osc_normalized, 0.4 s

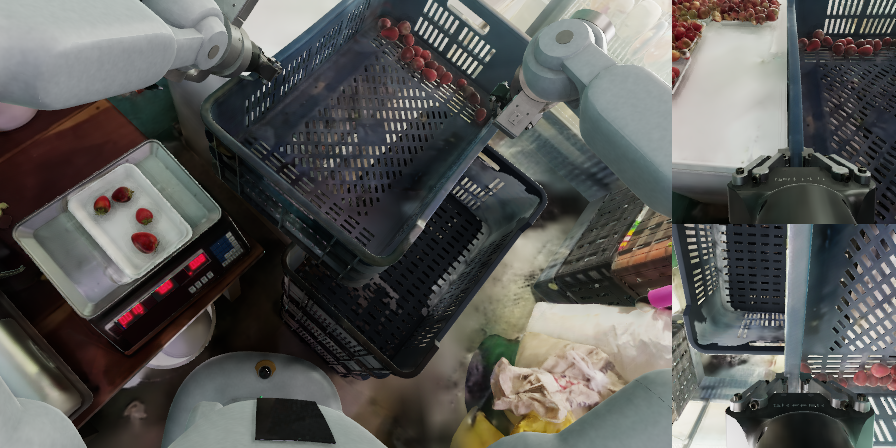R 625 -365 342, 33 -24 -91, 57 82 -1, 12. L 651 72 339, 51 -36 -78, -57 -82 1, 12. Camera 140 45 989, 33 -15 -93, 8 -98 19

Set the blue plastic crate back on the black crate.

[-0.259, -0.262, 0.001, 0.000, 0.000, 0.000, 1.00, -0.258, -0.262, 0.001, -0.003, 0.001, -0.003, 1.00]
